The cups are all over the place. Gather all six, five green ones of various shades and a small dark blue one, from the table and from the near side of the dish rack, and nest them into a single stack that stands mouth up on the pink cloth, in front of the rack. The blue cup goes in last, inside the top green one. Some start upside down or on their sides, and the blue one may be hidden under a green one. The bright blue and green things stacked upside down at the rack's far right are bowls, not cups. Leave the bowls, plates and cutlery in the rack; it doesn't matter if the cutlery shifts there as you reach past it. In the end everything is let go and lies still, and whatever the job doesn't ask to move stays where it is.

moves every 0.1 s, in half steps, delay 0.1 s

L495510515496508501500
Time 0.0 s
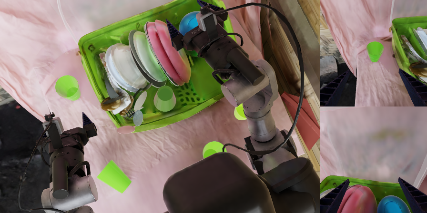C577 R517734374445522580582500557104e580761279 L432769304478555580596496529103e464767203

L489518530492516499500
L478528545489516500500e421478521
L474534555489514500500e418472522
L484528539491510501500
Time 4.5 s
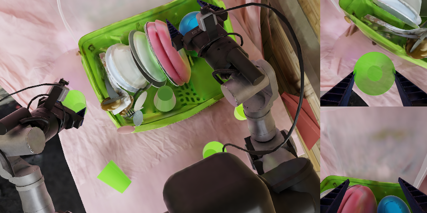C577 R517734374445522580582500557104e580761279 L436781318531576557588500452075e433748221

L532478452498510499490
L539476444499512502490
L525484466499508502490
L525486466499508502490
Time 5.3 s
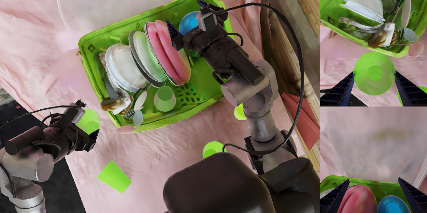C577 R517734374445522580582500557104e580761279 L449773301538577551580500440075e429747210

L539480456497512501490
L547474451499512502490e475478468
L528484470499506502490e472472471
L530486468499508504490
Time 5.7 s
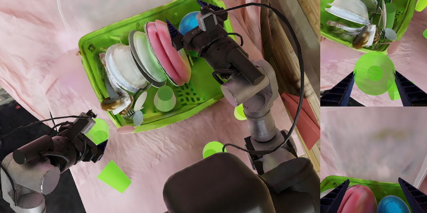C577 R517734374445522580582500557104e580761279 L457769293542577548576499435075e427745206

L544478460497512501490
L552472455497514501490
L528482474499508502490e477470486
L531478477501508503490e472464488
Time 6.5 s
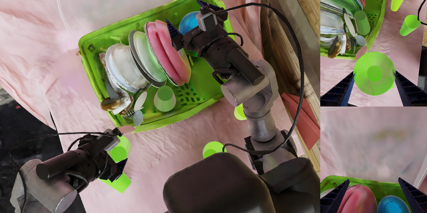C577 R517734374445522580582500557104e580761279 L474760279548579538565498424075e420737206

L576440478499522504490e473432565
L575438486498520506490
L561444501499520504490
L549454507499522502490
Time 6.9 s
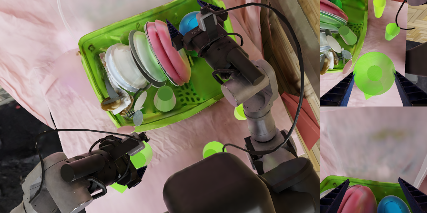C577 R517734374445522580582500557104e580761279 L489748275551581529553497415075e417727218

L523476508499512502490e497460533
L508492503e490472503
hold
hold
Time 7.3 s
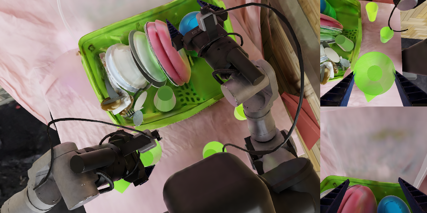C577 R517734374445522580582500557104e580761280 L494744276552581525547497412075e417721227

hold
R518508504489498490500 L522500504501502496490
R537518509475496481500 L545500505504504495490
R545514512477498481500 L564504506503504497490
R538514507481498483500e530464547 L570508506503504497490e524496547
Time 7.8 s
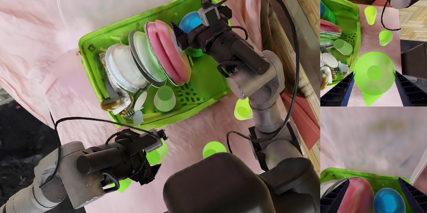C577 R521737374445535576581499558104e583757286 L500744277554580526546497411075e419722230

R531516502484498486500e529468538 L566508504503506497490e523496542
R532516501486498486500 L564516504
R530522494484498486500 L568520505503504499490
R530520494482498485500 L571524504503506497490
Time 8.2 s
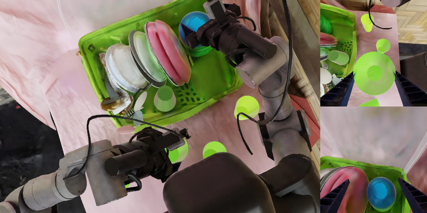C577 R528741374449550570580498560104e588751294 L513746278556578526544498410075e425722239

R518510496490498492500 L542514500
R517510495490500492500e534474516 L540520499
R521518488485498488500e544466520 L553528506503502499490
R530524487484498484500 L566534500503506497490
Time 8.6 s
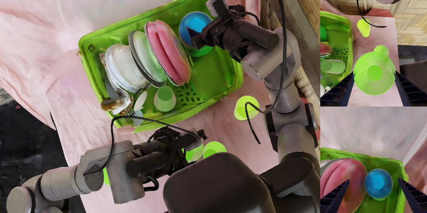C577 R532744372452560564579498561104e592746298 L524751279558577526542499409075e431725244

R515514493490498492500 L539522499
R514514490490498492500e533474509 L536526500
R520520486487498489500e542464513 L547538506501502496490
R527524484486498486500 L559546500e543544505
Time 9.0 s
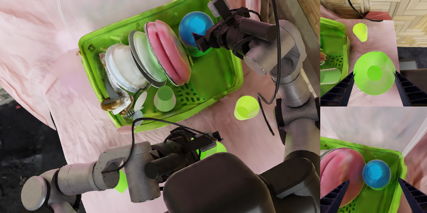C577 R536748370456569557578498563104e597741300 L533756280560576527540501408075e437730248

R515516488490500492500 L535530497e529530502
R515514486490500492500e529468508 L530532498501502498490
R523524478484498486500e538458511 L537548504503502497490
R525524483486498486500 L536546496501504498490
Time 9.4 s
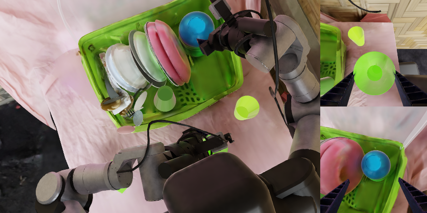C577 R541752366462579549577498564104e603735303 L543765281562574527538501408075e443737248

R523526478485498488500 L518546496501504498490
R527530471482498485500e523466508 L511550500503504497490
R529534466479498482500e528456510 L503560499
R533534467479498482500 L499560497
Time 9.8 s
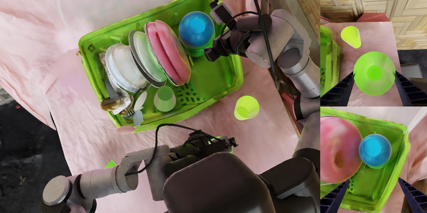C577 R545758361468586539576499565104e607730304 L546774281564572526536502407075e445742244

R530534464481498483500 L498556499
R527532465482498485500 L499550497
R526532463482498485500e520466505 L498540499e503524473
R528534463482500485500e523458506 L498536499e504522476
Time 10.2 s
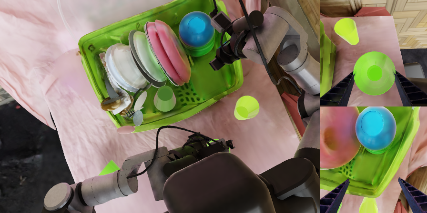C577 R551765353478594526575499566104e608726305 L546784281564573526536502407075e444746239

R530534464483500483500 L500530500
R524534462482500485500 L501526498
R524530462483500488500e510480501 L500514500
R523532459483498488500e515474501 L500506500
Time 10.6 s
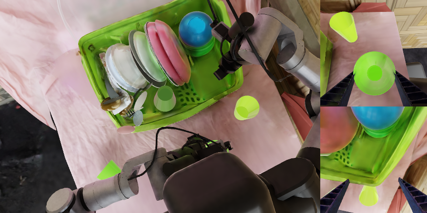C577 R556772344489599512575501566104e611721306 L546790280564573526536502407075e445749236

R529530461486500486500 L499500502500500500527
R523530459485500488500 L500500500500500500527
R524530457487500489500 L496482499500500500520
R524532457487500489500e513476500 L492462497
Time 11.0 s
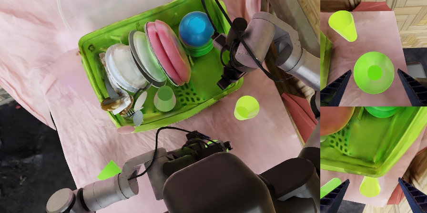C577 R561777338497600503575500566104e613718306 L546789280564573526536501407099e444749236

R522530455487500489500e515468501 L485456499
R527526461489500488500 L479460499
R520524462488500492500 L459464496
R520520467490500492500 L443462493
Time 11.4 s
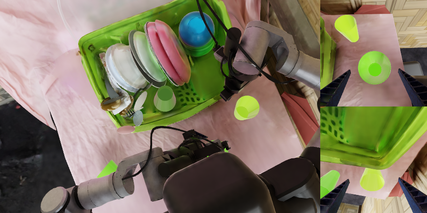C577 R565783329504600495575501566104e615715305 L542782279564573525536501407101e441746237

R516516474491500495500e508474501 L443468493
R512514479491500495500e504468506 L442474490
R513508488494502492500 L437478486
R507506487496502494500 L449484488
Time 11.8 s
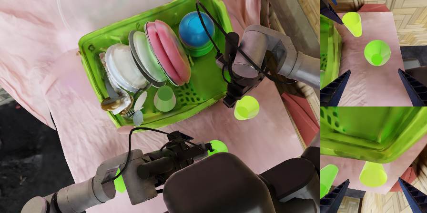C577 R569786324508599488575501566104e615713306 L530776277564573525536501407101e431740231

R504504489493502495500 L453488490e467488454
R506504489493502495500e492476512 L450490486e466486447
R504504495495500496500e493468513 L463494491
R509502499498502495500 L470496494
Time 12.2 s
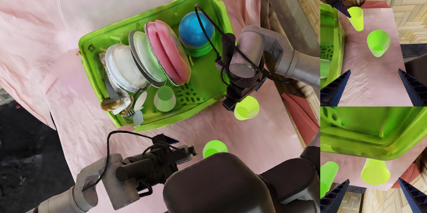C577 R569787322511598484576502565104e614711307 L520774275563573526536502407101e424736223

R505502493496502494500 L469496491
R505502493495502496500 L472498494
R502502494496500499500e494482506 L479498495
R504502495497502497500e495476507 L481498493501502498500
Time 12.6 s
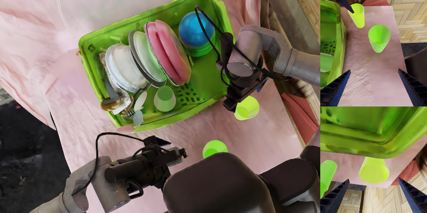C577 R570788320514597481577501564104e613709308 L514773273564573526536502407101e420733218

R505500498 L482500496
R503502497497502497500 L486500497
R504500495 L486500497
R504500495e496484505 L486500497
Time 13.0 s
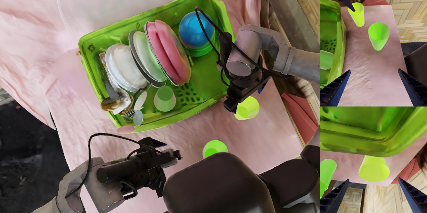C577 R571788320516597479577501563104e612707309 L511773272564572525535502406101e418731214

R504500495499500497500e496480505 L488500498
R505500498497502497500 L489500496
L492500497
hold
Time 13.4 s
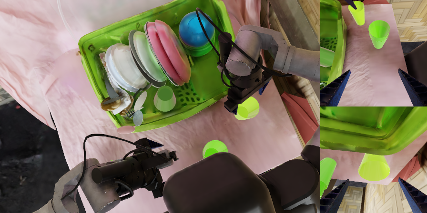C577 R572788319517596478578501562104e612705309 L509773272564572525535502406101e417730212

hold
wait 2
R503512497504500501500
R506524496506500502500
R512538491506500502500
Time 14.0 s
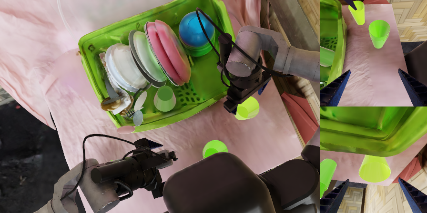C577 R572790319516596479578501563104e612705309 L508773272564572525535502406101e417730211

R510546491
R509538493
R504528495
R503514499502502501460
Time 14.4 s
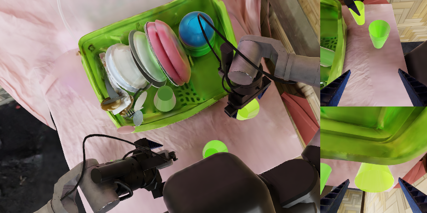C577 R573797317515597481578500563104e614707308 L508773272564572525535502406101e417730211

R503508499502502501460
R502502501500500500468
R502502501500500500484
R502488501501500498484
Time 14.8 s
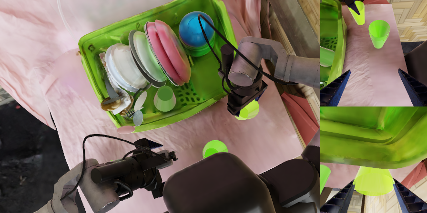C577 R573798317515597481578500562076e614707308 L508773272564572525535502406101e417730211

R502476501501500498484
R494458494
R488446487
R475434470499500502490
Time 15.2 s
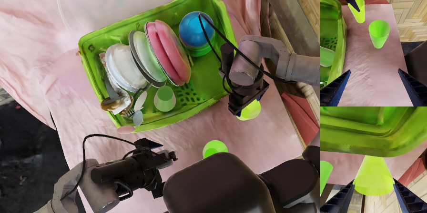C577 R573793316516597481579499562076e614705308 L508773272564572525535502406101e417730211

R467426456
R460424445
R457426440501500503490e486462510
R455430435e479464512
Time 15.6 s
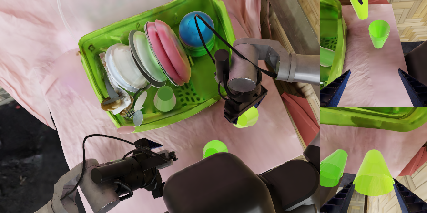C577 R566778306515597480579500561076e613700309 L508773272564572525535502406101e417730211

R455432435
R452434432499498502490
R452436432
R454444437
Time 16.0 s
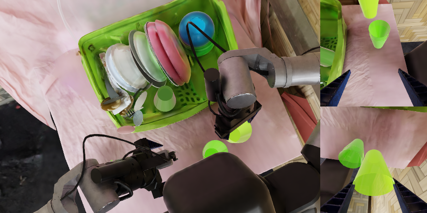C577 R557764292514597479580501559076e607694312 L508773272564572525535502406101e417730211

R457448442500498500490e447464517
R469462457e460460511
R480476474
R490490486
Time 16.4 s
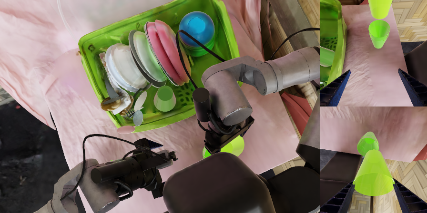C577 R550755281514597479580501560076e598689315 L508773272564572525535502406101e417730211

R496496494
hold
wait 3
R494512500
R487524500499500502490
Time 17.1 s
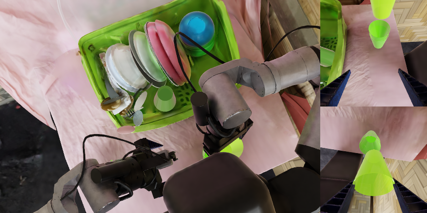C577 R548755280514597479580501560076e596689316 L508773272564572525535502406101e417730211

R484540498
R483550500499498502490
R490556499e488516504
R499558497e495516502
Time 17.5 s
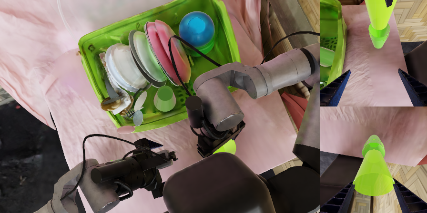C577 R545763280512597479579503561076e594693317 L508773272564572525535502406101e417730211

R504556499
R505550498
R503530497
R501526498
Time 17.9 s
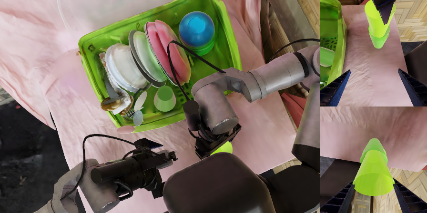C577 R545773280513597479579503561076e593697317 L508773272564572525535502406101e417730211

R500530500
R503524499
R503520499
R500518500
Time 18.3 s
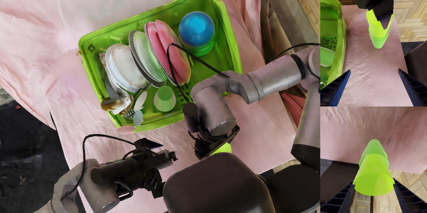C577 R545777280513597479579503561076e593699317 L508773272564572525535502406101e417730211

R503518499
R502514501
R502514501
R500516500
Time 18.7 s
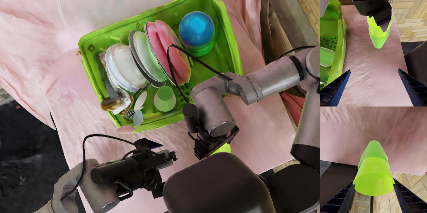C577 R545780280513597479579503561076e593701317 L508773272564572525535502406101e417730211

R500516500
R500510500501500498526
R500504500500500500526
R502502501500500500520
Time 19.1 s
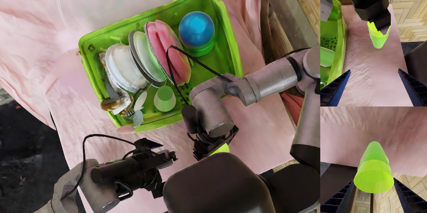C577 R545782279513597479579503561089e592702317 L508773272564572525535502406101e417730211

hold
hold
hold
R501482503 L500500517500484500474
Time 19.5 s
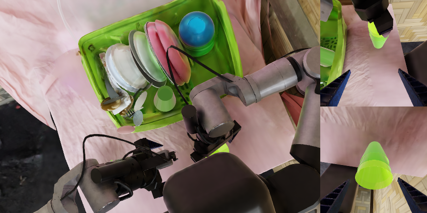C577 R545783280513597479579503561101e592701317 L508773272564572525535502406101e417731212

R499462504 L503500535497470501474
R502452505500504500500 L508500549497470501485
R509454505501506498500 L509500565498472499500
R509464505 L506502560498478499500
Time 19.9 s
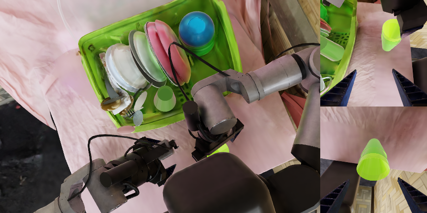C577 R546776280513597478580502559101e594698317 L509773280558573537553501415076e420734216

R524460504499504497500 L505504559497480501500
R543452505 L504504567497478501500
R550448509501504498500 L504504572497478501500
R552452508499506497500 L502506571497472501500
